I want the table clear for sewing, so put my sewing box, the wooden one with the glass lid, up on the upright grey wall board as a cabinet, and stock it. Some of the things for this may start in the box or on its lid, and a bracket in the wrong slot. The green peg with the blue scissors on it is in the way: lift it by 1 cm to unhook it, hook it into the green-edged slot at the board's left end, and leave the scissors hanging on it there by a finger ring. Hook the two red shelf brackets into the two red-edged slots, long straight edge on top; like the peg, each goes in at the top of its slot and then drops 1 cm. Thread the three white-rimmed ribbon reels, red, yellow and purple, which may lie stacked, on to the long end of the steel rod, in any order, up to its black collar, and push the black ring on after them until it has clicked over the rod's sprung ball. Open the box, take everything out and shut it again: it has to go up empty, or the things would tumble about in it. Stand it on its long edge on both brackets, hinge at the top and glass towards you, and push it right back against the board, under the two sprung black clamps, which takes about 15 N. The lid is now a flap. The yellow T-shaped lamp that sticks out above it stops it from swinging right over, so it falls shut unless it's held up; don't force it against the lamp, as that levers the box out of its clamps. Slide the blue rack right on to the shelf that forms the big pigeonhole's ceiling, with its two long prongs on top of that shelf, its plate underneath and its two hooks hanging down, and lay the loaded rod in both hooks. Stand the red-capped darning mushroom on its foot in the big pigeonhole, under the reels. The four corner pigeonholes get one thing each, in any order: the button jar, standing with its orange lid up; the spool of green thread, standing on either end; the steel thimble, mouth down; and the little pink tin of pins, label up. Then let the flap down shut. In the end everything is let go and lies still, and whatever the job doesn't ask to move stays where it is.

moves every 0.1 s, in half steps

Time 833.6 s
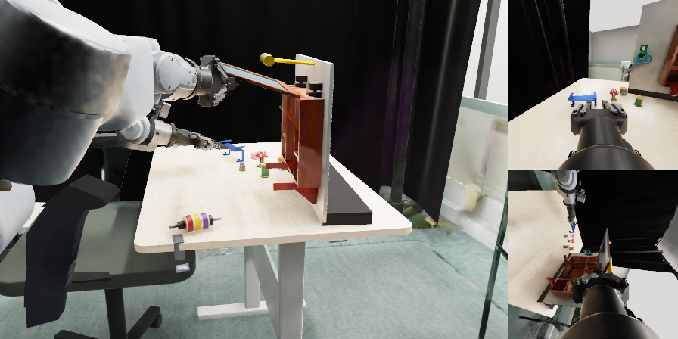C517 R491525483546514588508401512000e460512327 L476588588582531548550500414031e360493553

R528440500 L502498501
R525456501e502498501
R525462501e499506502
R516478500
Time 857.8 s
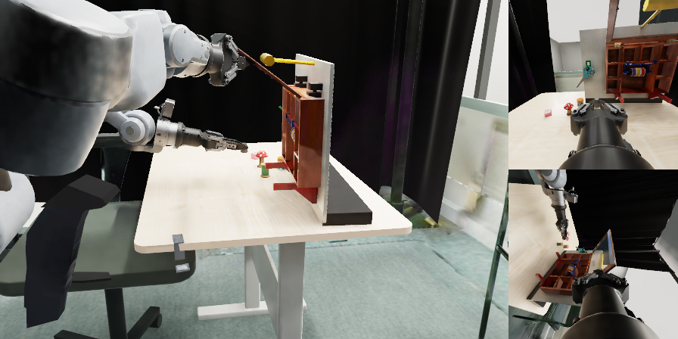C517 R496517483546513588507401512000e461511327 L494577547597522514514501401018e348508545

L515440393
L515438393499506497490
L512440394498506499490
L513440397
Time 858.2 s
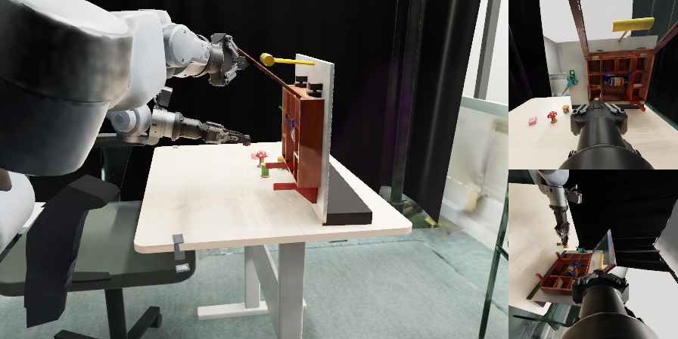C517 R496517483546513588507401512000e461511327 L496567527597522512512501401018e349508545

L516436392499504497490
L516438392498504496490
L514438395498504496490
L513436397
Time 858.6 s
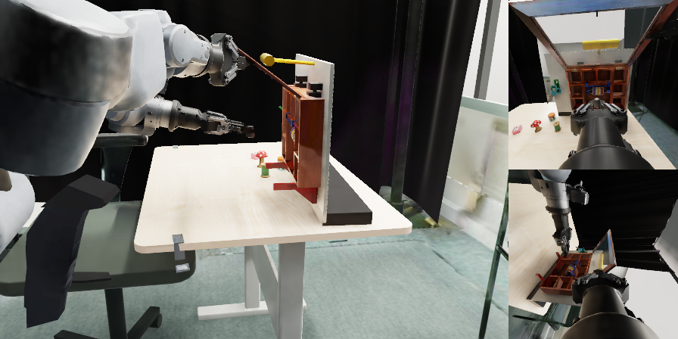C517 R496517483546513588507401512000e461511327 L499557506597522511511501401018e351516542

L514436395499504497490
L517438397
L519440403498504496490
L538458434
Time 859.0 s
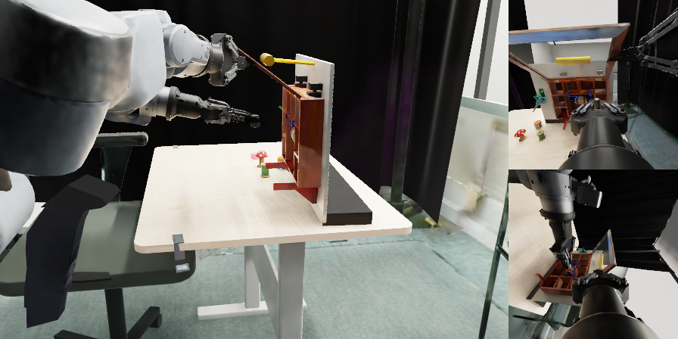C517 R496517483546513588507401512000e461511327 L502547487597521508508501400018e357528535

L557474466
L575490494
L583498504
L552500509
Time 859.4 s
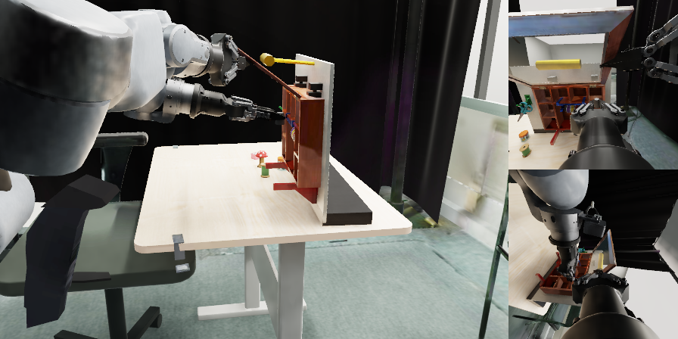C517 R496517483546513588507401512000e461511327 L516545485598521508508500400018e367536530

L518498508
hold
hold
hold
L520498502
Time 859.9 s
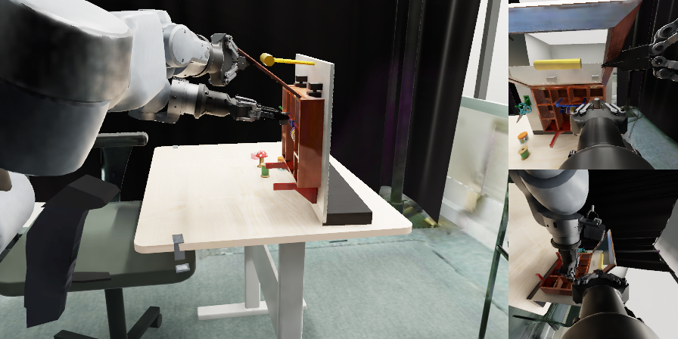C517 R496517483546513588507401512000e461511327 L518545485598521508508500400018e370537529

L539498504
L548500504
L545502505
L535502504
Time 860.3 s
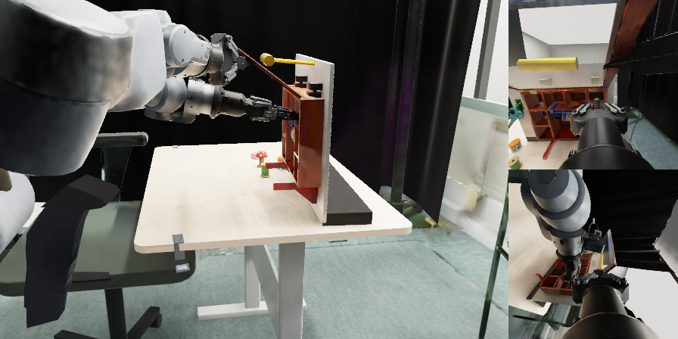C517 R496517483546513588507401512000e461511327 L526546486598520508508500400018e376539527

L525502505
L514508503
L506510501
L503506499
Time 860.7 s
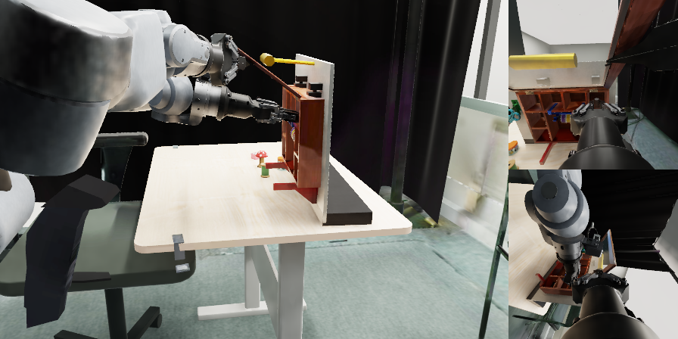C517 R496517483546513588507401512000e461511327 L529547486598520508508500400018e378540526

hold
hold
hold
L498502499499500502514
L497502501501500503511
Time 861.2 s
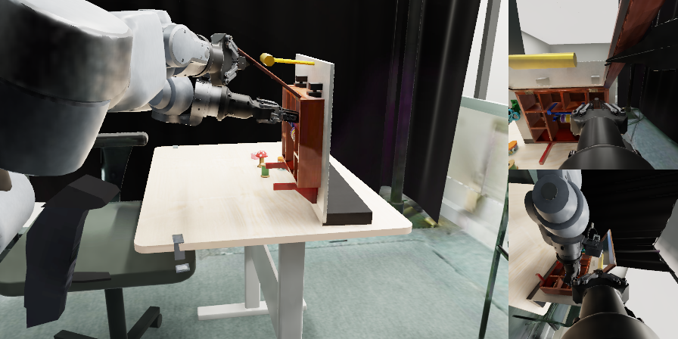C517 R496517483546513588507401512000e461511327 L529547486597521508508500400023e377540526

L478500499502500501508
L462494499
L437496496
L422492499
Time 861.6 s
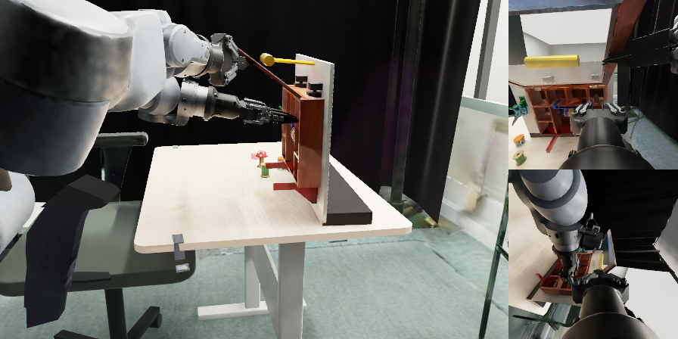C517 R496517483546513588507401512000e461511327 L520547486597521508508501400028e371537529

L431514525500500500511
L448532551500500500511
L465548586501496503519
L473554604501496503513
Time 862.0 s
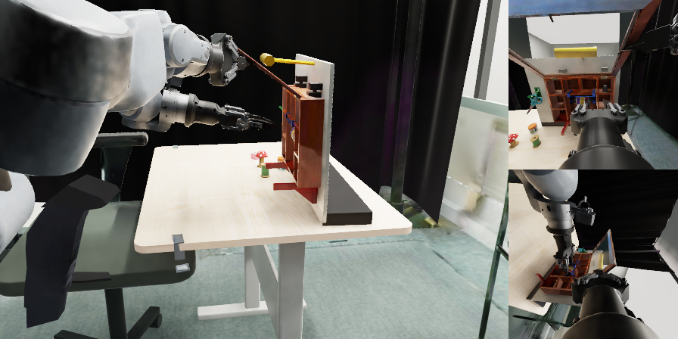C517 R496517483546513588507401512000e461511327 L510553496598520508508499400044e359528536

L476550618502496501508
L476546622502494501500
L478540623502494501500
L477538621502494504500
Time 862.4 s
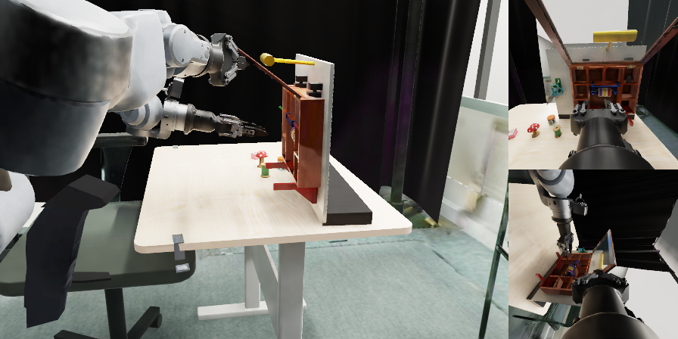C517 R496517483546513588507401512000e461511327 L506561519597520511511499401049e353517542

L478542619502494504500
L479544613e483478506
L480558604e486500497
L480566599502494501500
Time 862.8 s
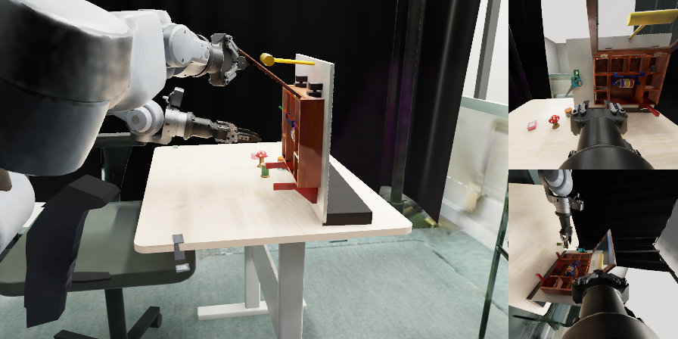C517 R496517483546513588507401512000e461511327 L502571539597521512512500401049e350513543

L482582584502494501500
L486592573
L488600565499496502500
L489600563
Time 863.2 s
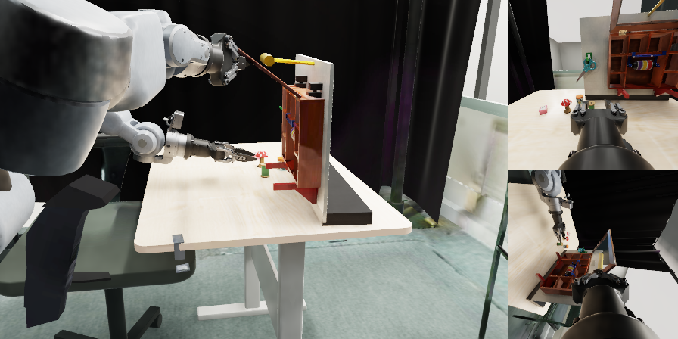C517 R496517483546513588507401512000e461511327 L499589552597521514514500401049e351521539

L493562540
L497522521
L504494505
L502496501
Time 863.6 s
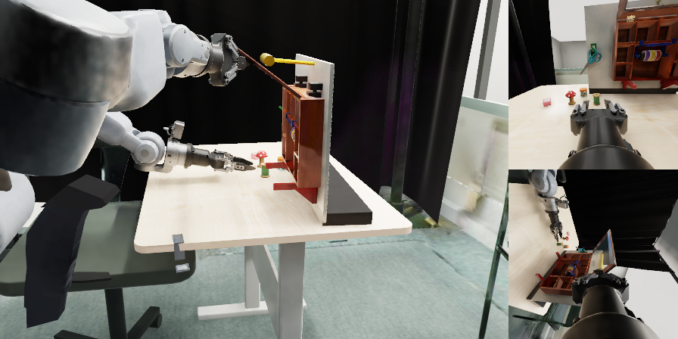C517 R496517483546513588507401512000e461511327 L498595556597521515515500401049e353525537

L502496501
L502496501
hold
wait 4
L512506502
